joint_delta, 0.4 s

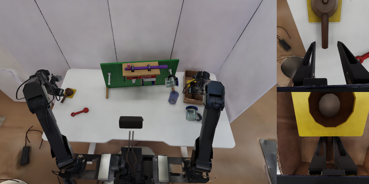R joints -9 138 -89 18 3 -5, 491 -404 36, 41 -3 -91, -7 -100 0, 16. L joints 27 135 -103 45 -10 37, 417 508 81, 25 -5 -97, -21 -98 0, 41. Camera -170 -31 992, 57 2 -82, 3 -100 0

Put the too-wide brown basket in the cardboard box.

R502507513483499500484 L500500500500500500501
